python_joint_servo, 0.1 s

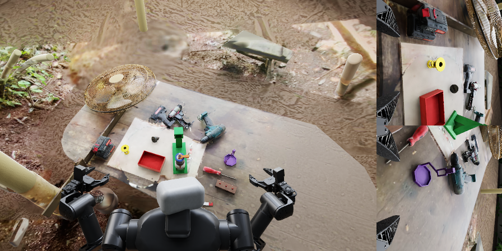R joints 3 -6 -47 -129 32 48 94, 376 -435 126, 75 34 -57, 39 -92 -3, 92. L joints 12 16 46 -131 -17 54 -82, 376 446 130, 75 -32 -58, -40 -92 0, 92. Camera -123 -17 1357, 55 -2 -83, 0 -100 2
right.servo_j([0.058, -0.111, -0.812, -2.256, 0.550, 0.831, 1.640])
right.gripper.move(0.092)
left.servo_j([0.212, 0.288, 0.806, -2.293, -0.295, 0.948, -1.423])
left.gripper.move(0.092)

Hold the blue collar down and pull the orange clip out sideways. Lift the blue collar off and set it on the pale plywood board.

left.servo_j([0.205, 0.291, 0.794, -2.293, -0.297, 0.953, -1.424])
